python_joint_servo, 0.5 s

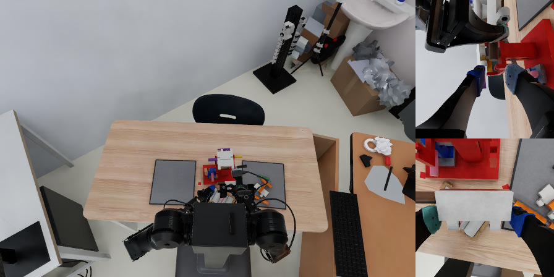R joints -6 19 -27 119 10 -27 -68, 230 -75 142, 49 13 -86, 10 -99 -9, 76. L joints 10 -40 46 99 69 22 0, 213 20 156, 70 -69 -18, -17 9 -98, 24. Camera -111 17 1246, 47 2 -88, 2 -100 -2
right.servo_j([-0.106, 0.332, -0.475, 2.079, 0.179, -0.466, -1.185])
right.gripper.move(0.076)
left.servo_j([0.177, -0.695, 0.806, 1.726, 1.198, 0.383, -0.001])
left.gripper.move(0.024)

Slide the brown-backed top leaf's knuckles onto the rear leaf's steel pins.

right.servo_j([-0.128, 0.294, -0.441, 2.081, 0.147, -0.424, -1.192])
right.gripper.move(0.035)
left.servo_j([0.159, -0.656, 0.814, 1.706, 1.239, 0.369, 0.021])
